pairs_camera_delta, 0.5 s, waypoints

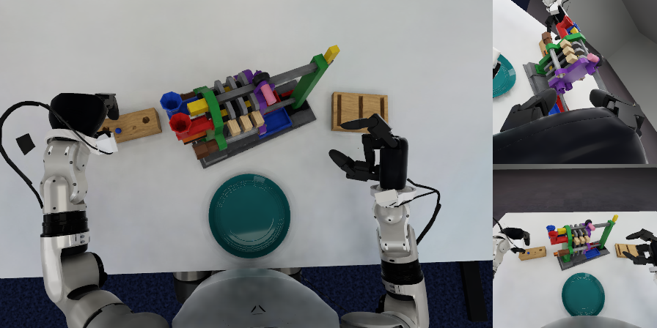R 162 -43 530, -89 -38 27, 19 -83 -52, 44, tips -14 54 126, -15 107 124, -48 41 56. L -275 -80 622, 5 7 100, 24 -97 6, 22, tips 8 61 123, 9 91 130, 47 35 55. Camera 692, 1 -20 -98

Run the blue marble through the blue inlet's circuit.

R: grip=+6 thumb thumb_x=+0 thumb_y=+0 thumb_z=+0 | L: position x=-7 y=+2 z=+16 rotation rx=+0.9 ry=-1.1 rz=-0.5 grip=+6 thumb thumb_x=+0 thumb_y=+0 thumb_z=+0 index index_x=+0 index_y=-1 index_z=+0
